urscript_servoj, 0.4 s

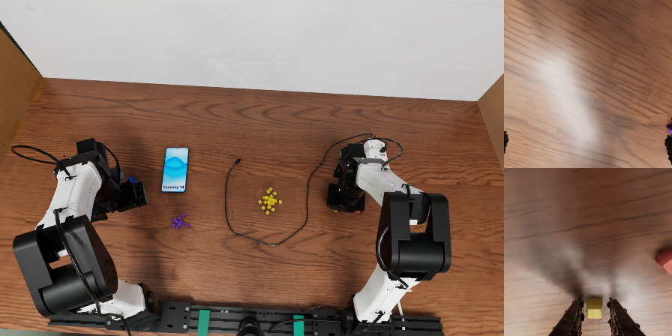R joints 1 108 64 -46 -1 10, 316 -244 13, -2 0 -100, -16 -99 0, 14. L joints 23 93 62 -60 1 0, 250 355 87, -1 -1 -100, 39 -92 0, 95. Camera -13 16 884, 46 0 -89, 5 -100 2
servoj([0.0132, 1.8914, 1.1099, -0.8024, -0.0162, 0.1706]) # right
rq_move(217) # right
servoj([0.3974, 1.6207, 1.0766, -1.0415, 0.0179, 0.0039]) # left
rq_move(1) # left

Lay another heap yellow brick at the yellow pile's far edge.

servoj([0.0152, 1.8469, 1.1056, -0.8025, -0.0157, 0.1731]) # right
rq_move(254) # right
